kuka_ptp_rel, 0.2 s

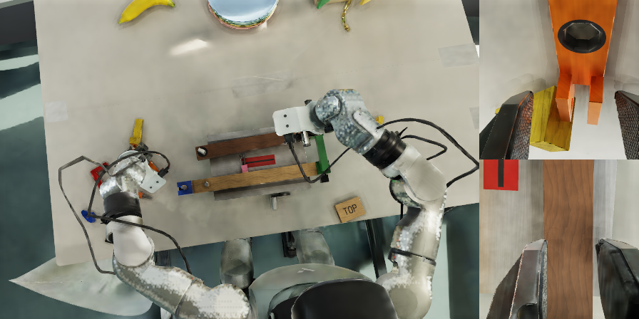R joints -94 -40 74 24 32 35 70, 337 -31 120, -3 42 -91, 100 9 1, 23. L joints -66 69 -83 45 48 -33 -15, 349 348 18, 49 17 -86, -54 83 -14, 40. Camera 176 101 833, 16 -2 -99, -10 -99 0

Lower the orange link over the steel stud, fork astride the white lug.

R: PTP_REL {A1 0.02, A2 0.01, A3 0.03, A4 -0.02, A5 0.05, A6 0.09, A7 -0.08}
R: GRIP(23.9)
L: PTP_REL {A1 0.44, A2 0.57, A3 0.07, A4 -1.28, A5 -0.14, A6 1.18, A7 0.06}
L: GRIP(0.0)
